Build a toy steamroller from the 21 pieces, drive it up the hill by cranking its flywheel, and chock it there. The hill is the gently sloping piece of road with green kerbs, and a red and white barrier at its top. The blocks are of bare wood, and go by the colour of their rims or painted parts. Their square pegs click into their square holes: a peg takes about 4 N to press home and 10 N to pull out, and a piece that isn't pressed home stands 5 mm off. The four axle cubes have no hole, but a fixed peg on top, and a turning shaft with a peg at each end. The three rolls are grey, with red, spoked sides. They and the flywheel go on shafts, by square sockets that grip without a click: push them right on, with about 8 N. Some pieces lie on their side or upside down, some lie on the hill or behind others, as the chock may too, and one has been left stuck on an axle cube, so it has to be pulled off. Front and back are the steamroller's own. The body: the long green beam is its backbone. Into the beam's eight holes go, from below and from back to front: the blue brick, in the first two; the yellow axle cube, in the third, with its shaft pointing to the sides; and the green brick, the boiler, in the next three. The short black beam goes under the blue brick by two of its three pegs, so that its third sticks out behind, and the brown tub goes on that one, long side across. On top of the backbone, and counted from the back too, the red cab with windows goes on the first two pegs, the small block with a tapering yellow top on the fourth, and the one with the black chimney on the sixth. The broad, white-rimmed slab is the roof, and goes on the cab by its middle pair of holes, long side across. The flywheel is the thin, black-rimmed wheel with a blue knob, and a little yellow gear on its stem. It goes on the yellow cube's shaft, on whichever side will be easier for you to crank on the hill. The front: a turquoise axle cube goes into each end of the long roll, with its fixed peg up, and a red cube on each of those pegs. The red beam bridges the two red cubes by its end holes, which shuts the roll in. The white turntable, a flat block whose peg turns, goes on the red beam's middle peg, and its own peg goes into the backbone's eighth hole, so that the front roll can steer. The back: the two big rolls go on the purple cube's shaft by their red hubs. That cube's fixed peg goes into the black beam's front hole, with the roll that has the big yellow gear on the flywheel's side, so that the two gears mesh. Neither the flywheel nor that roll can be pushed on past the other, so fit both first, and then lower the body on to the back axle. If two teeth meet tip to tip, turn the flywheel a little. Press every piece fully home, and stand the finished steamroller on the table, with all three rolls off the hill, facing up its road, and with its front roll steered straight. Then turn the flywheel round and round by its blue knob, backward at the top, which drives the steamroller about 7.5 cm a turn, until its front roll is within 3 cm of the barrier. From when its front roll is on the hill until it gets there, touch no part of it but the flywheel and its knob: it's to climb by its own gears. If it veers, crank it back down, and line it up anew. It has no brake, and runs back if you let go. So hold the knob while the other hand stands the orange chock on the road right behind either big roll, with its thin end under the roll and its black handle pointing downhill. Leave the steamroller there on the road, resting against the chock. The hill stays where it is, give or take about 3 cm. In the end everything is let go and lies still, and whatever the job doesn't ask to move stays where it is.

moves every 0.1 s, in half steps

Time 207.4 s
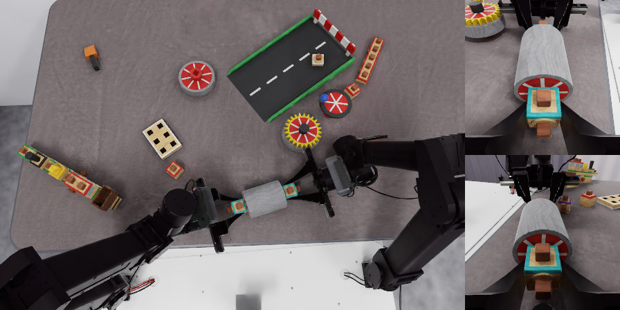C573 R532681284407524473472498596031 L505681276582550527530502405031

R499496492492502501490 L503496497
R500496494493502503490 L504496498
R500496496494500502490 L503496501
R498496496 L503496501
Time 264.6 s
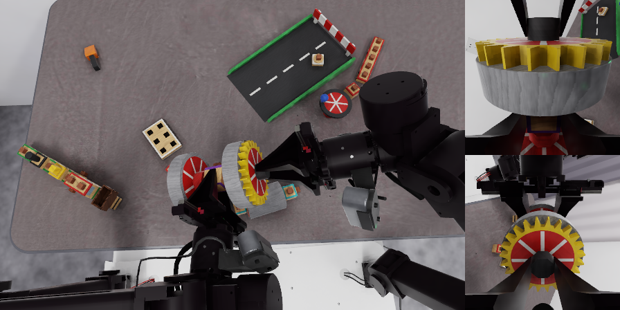C573 R510605279410543492456413523024 L494614280503524597544587477031

R497506499 L505498496498502496490
R499502498 L501500497500502500490
R502500499500500500490 L499502498499502503490
hold
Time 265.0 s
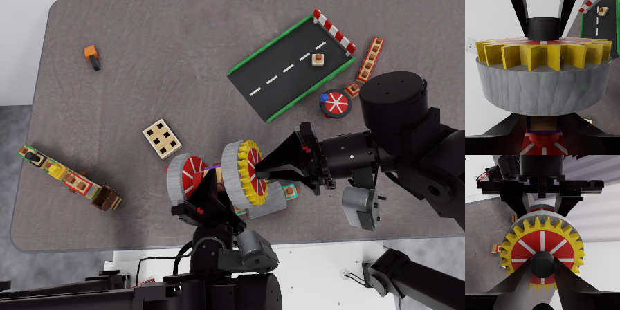C573 R510605279410543492456413523024 L493614280503524597544587477031

L499504498
hold
hold
hold
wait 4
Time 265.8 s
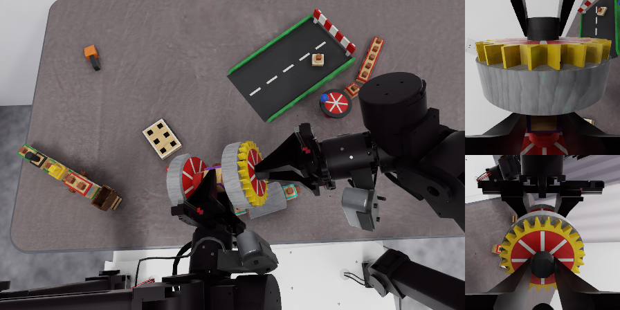C573 R510605279410543492456413523024 L493614280503524597543587477031

R499500498500500500526
R499500498500500500526
R500500500500502500522
L498494501
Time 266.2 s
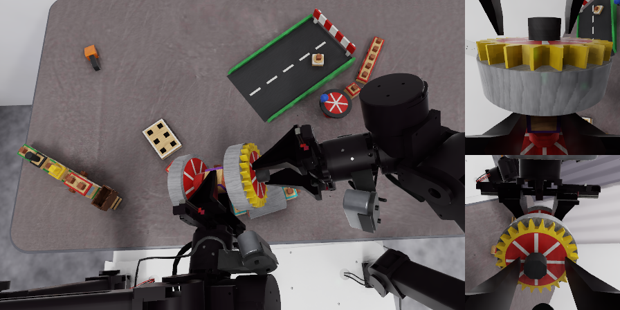C573 R510605278410542492457413522049 L494615279504526597541587475031

R502502504 L498492501
R500504504 L498492501
R502504504 L498492501
R502504504 L498494501
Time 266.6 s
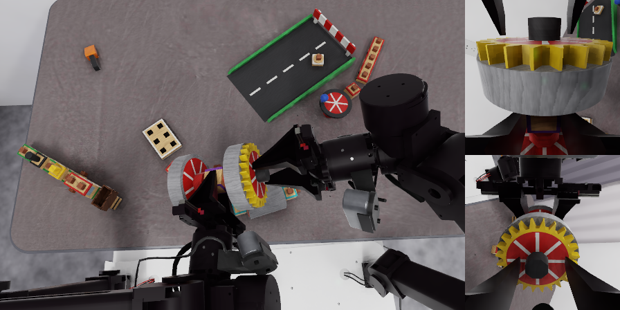C573 R510605278410543492457413523049 L493615279504526597542587475031

L498494501
hold
hold
hold
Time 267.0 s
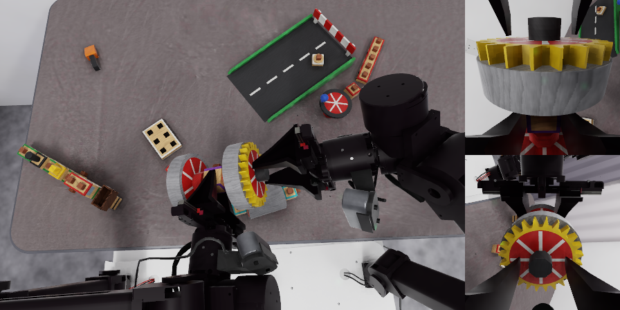C573 R510605278410543492457413523049 L493614280503525597542587476031

hold
R528488504499500498500 L509514511489494494490
R558476509 L520528522479488485490
R565488510482516492500 L527552534465482478490
R559510513467532488500 L532566537456480472490
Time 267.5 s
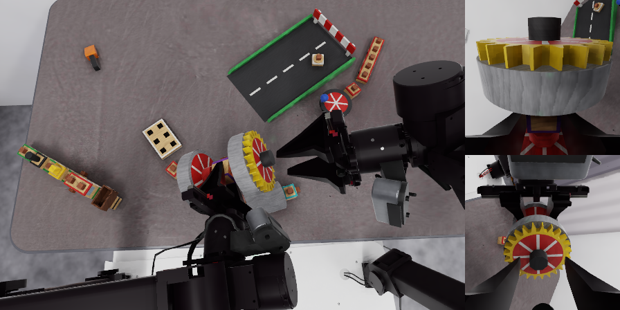C573 R519602282411546498456416532049 L497619285497536593553580471031

R551524518459544484500 L530572537455476469490
R547528524459552484500 L527572534454472467490
R543532526458554487500 L522570532456468466490
R543532526459558491500 L519570531456466466490
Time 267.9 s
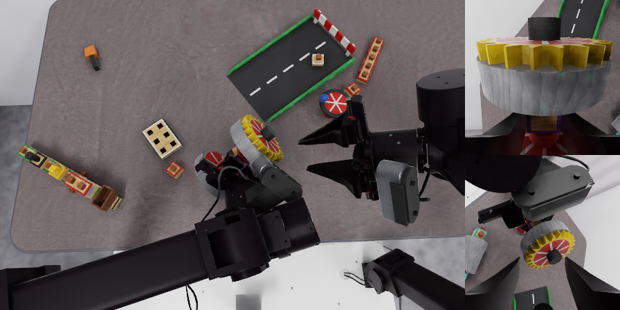C573 R527607286417554511463429560049 L501629292490557582571562466031

R545530525460558492500 L516572528457464468490
R545526525464560495500 L515572526457464468490
R545528525464560497500 L512570523459462469490
R545526525466562501500 L512568523459458469490
